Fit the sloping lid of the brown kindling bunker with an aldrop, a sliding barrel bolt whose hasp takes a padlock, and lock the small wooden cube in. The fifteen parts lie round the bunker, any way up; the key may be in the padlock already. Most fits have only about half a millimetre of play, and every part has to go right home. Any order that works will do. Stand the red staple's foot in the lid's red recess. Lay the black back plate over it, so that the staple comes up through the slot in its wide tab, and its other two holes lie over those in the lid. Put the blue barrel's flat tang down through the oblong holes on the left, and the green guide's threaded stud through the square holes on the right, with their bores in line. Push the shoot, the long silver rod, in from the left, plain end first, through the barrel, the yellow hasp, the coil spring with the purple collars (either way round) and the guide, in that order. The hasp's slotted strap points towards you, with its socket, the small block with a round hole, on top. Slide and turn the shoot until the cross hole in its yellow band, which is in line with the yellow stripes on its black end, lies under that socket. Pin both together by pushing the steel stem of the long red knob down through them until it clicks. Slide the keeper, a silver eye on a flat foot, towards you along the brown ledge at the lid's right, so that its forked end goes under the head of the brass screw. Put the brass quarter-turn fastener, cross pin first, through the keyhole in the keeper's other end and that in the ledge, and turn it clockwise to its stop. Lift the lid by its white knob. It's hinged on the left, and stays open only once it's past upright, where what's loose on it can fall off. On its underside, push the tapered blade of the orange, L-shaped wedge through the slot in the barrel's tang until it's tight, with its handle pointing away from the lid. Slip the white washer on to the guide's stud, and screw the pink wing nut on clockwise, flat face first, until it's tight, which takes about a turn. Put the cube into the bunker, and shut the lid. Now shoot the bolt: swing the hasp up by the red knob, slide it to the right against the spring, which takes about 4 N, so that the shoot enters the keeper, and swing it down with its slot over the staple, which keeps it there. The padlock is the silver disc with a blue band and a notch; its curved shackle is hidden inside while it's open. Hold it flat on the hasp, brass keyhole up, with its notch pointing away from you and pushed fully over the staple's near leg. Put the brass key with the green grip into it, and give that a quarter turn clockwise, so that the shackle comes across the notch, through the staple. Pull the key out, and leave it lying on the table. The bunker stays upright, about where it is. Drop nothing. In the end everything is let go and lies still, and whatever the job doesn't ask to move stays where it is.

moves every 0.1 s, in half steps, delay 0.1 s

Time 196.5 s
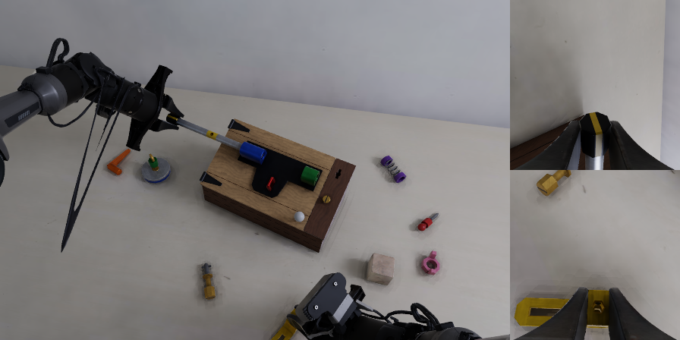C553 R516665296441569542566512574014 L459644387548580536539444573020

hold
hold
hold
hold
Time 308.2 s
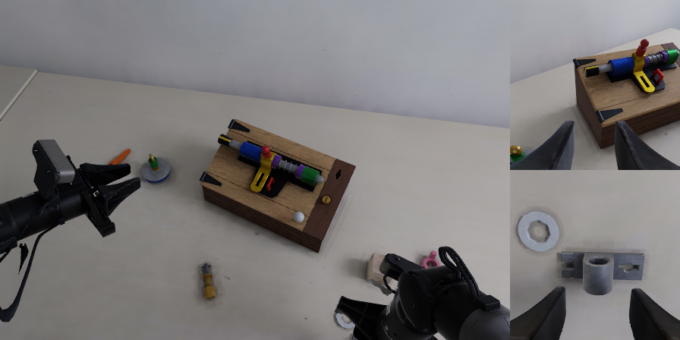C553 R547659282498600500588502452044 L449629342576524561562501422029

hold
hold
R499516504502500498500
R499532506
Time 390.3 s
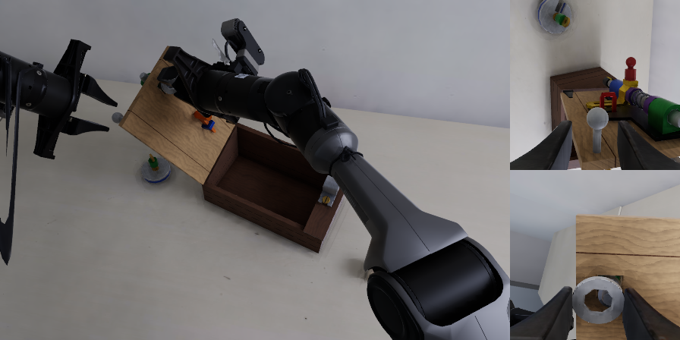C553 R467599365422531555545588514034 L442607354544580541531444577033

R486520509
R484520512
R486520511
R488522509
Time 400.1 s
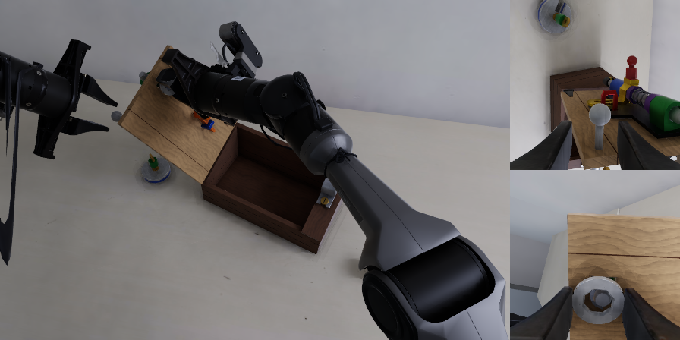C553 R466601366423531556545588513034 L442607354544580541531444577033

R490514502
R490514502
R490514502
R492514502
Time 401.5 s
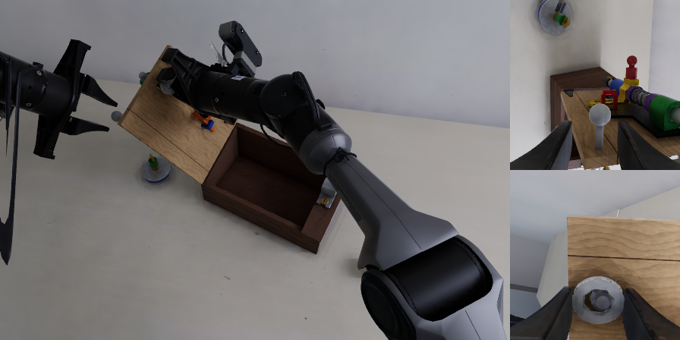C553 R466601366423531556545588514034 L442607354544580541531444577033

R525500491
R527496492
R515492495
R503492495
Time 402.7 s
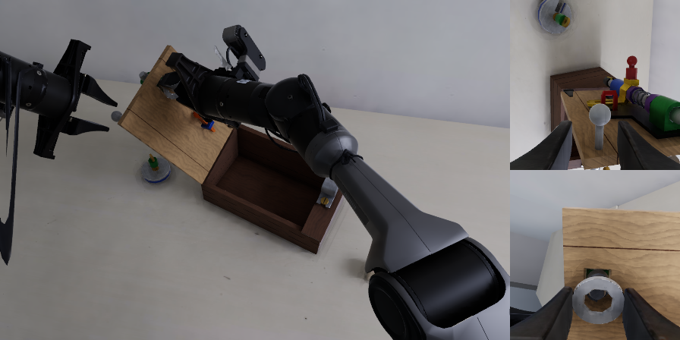C553 R467601365423531555545588514034 L442607354544580541531444577033

hold
hold
hold
hold
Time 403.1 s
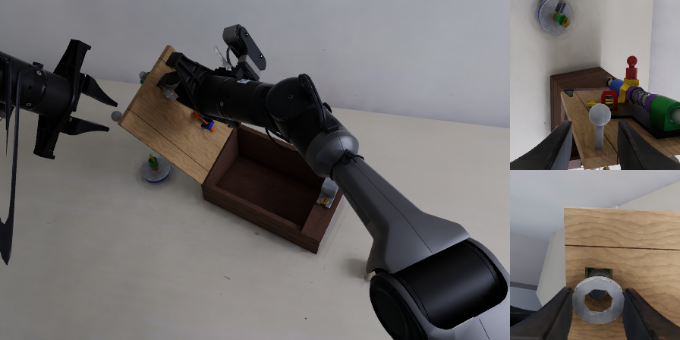C553 R467602364423532555545588513034 L442607354544580541531444577033

hold
R499498504
R499498506
R495498507
R494502509
R495508507
R495512505
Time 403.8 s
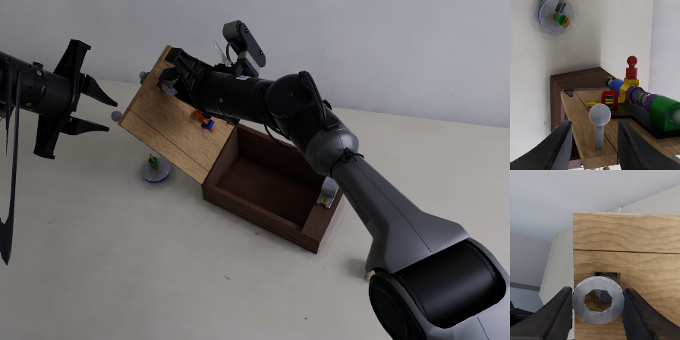C553 R467600365422531555544589513034 L442607354544580541531444577033

R497510505
R497510505
R497510503
R497508503
R497508503
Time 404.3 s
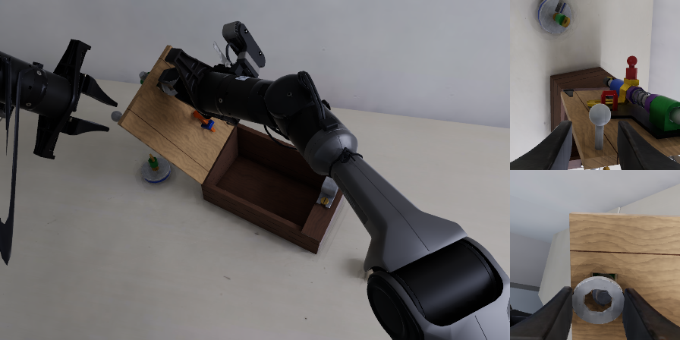C553 R467601365423531555545588513034 L442607354544580541531444577033

R496504501
hold
hold
hold
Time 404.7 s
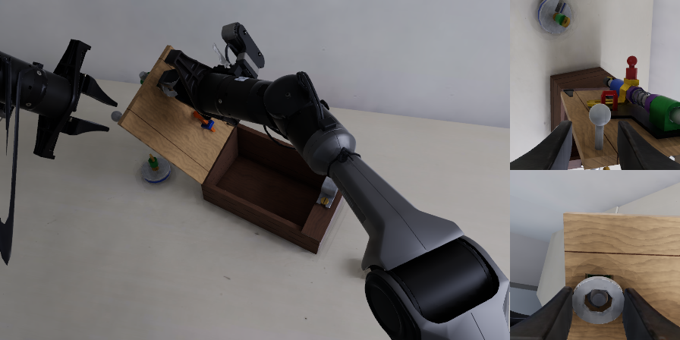C553 R467601366423532555545588513034 L442607354544580541531444577033

R498502502
R497502505
R495504505
R495504503
R497502503
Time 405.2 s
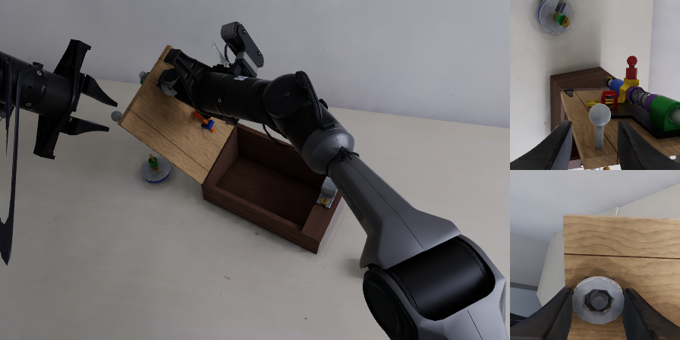C553 R466602366422531555545588513034 L442607354544580541531444577033

R497502505
R497502503
hold
hold
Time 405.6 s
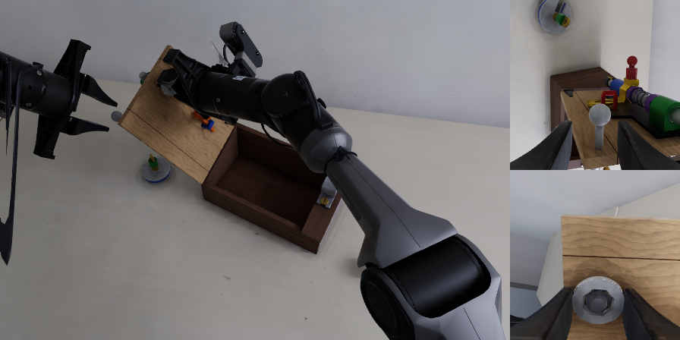C553 R466602367422532555545588513034 L442607354544580541531444577033

hold
R495502503
R491504506
R489504506
R489502506
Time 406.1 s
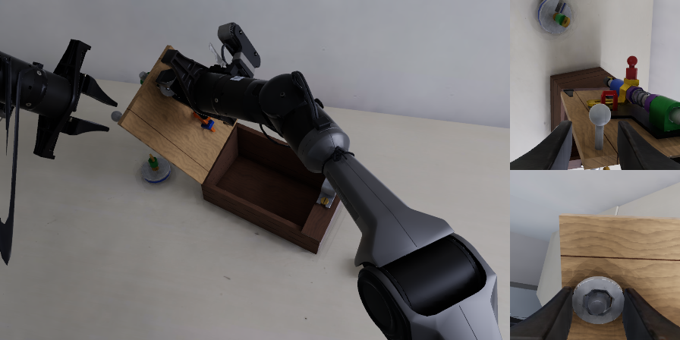C553 R465603367422532554545588513034 L442607354544580541531444577033

R491502506
R491502508
R495502505
R497500503
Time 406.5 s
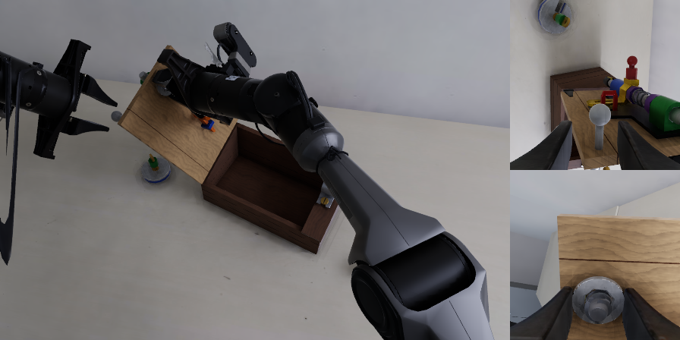C553 R463603368422532554545588513034 L442607354544580541531444577033

hold
hold
R500498502500500500514
R498498502500500502509
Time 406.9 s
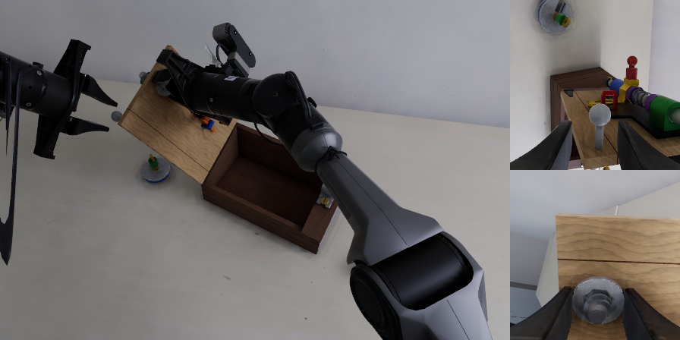C553 R463603368422532554545588513035 L442607354544580541531444577033

R500500502500500502507
hold
hold
hold
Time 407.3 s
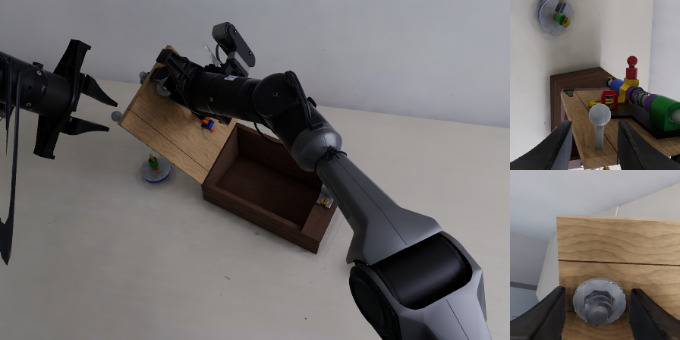C553 R463603368422532554545588513043 L442607354544580541531444577033

R515496493
R530492485500502500500
R539488479
R542478479
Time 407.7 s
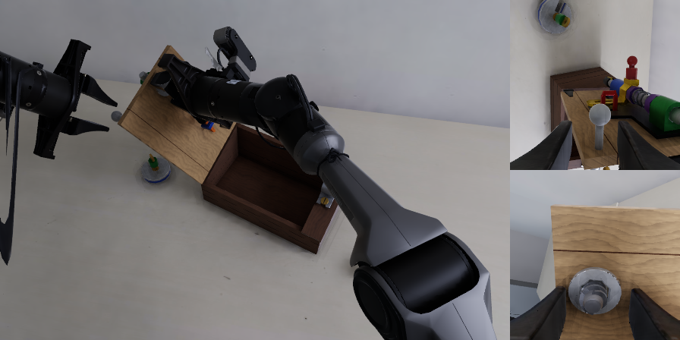C553 R464604365422532553545588513043 L442607354544580541531444577033

R553462480503504497500
R559454479
R598476489502506481500
R635506498501506467500
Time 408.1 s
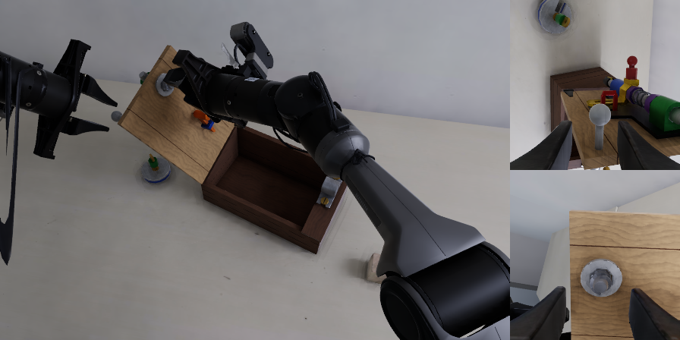C553 R473598363424532556547587514043 L442607354544580541531444577033

R662540500497508456500
R672558500491510451500
R668570491487510450500
R666574483483510450500
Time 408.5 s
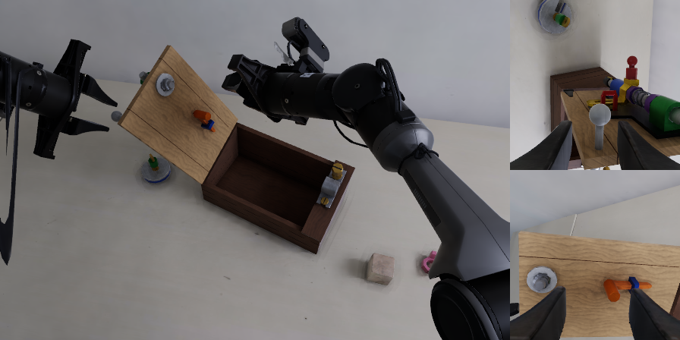C553 R499605364437551558568573509043 L442607354544580541531444577033

R662580472478510454500
R660582466474510456500
R656588454471510459500
R654590447469510460500
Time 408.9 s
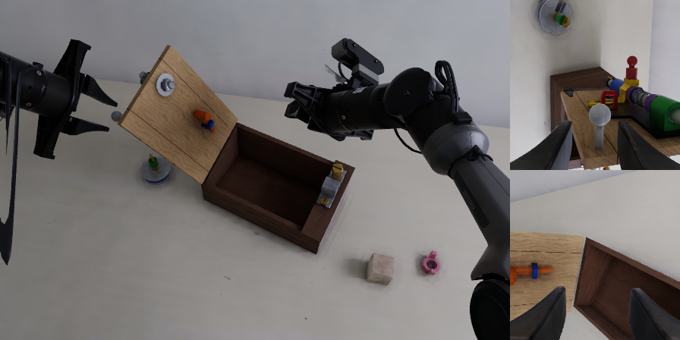C553 R524618360454571554584555498043 L442607354544580541531444577033

R650592435465512460500
R646592428463512463500
R642590418460512466500
R638588411458510466500
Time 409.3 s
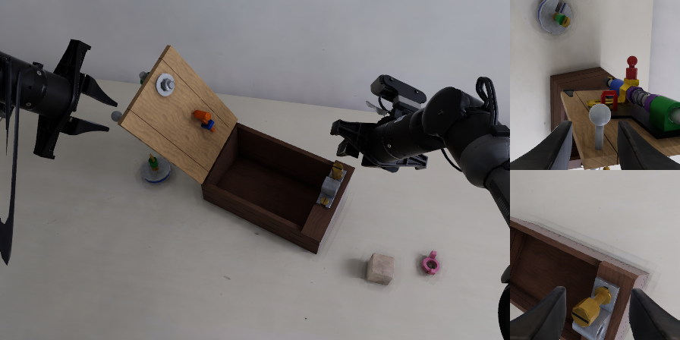C553 R547633350473587540592535485043 L442607354544580541531444577033

R634586400456510468500
R632584392454510469500
R624578383455510471500
R618572381453510473500
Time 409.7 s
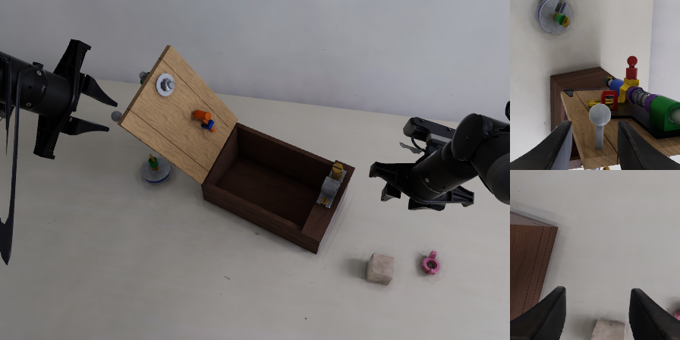C553 R567647335489597520596516476043 L442607354544580541531444577033

R594568396461508480500
R575564412468508484500
R545560443479506490500
R526556468486504493500
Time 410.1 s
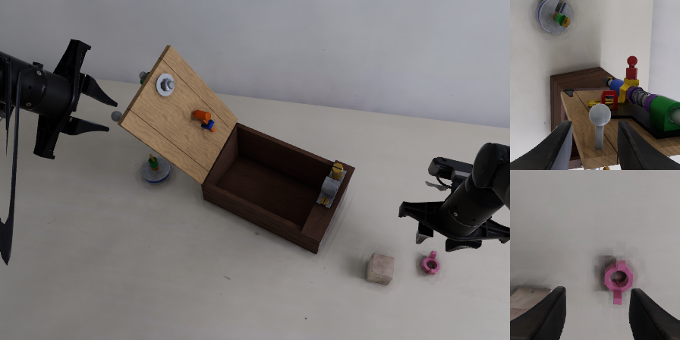C553 R578656321498600503596503472043 L442607354544580541531444577033

R516536486495504495500
R512520491
R510510492
R510508492
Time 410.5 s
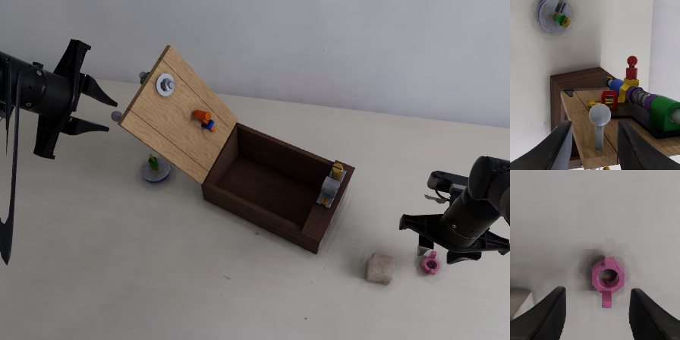C553 R579660320499600502596502472043 L442607354544580541531444577033

R510508490
R510506490
R509506492
R507504494
